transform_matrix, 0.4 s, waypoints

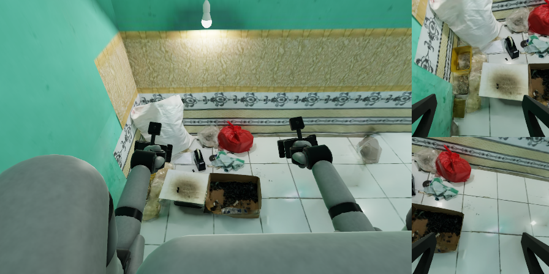R 604 -284 719, 77 -13 -62, 1 -98 21, 89. L 603 260 706, 76 9 -64, -4 -98 -18, 89. Base. Camera 62 60 1316, 70 0 -71, -1 -100 -1
right matrix: 0.635 0.006 0.773 0.604 0.165 -0.978 -0.128 -0.284 0.755 0.209 -0.622 0.719; gripper: 0.089
left matrix: 0.647 -0.039 0.761 0.603 -0.160 -0.983 0.086 0.260 0.745 -0.178 -0.643 0.706; gripper: 0.089
base: 0.000 0.000 0.000

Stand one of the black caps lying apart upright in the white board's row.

base: 0.020 0.001 0.000
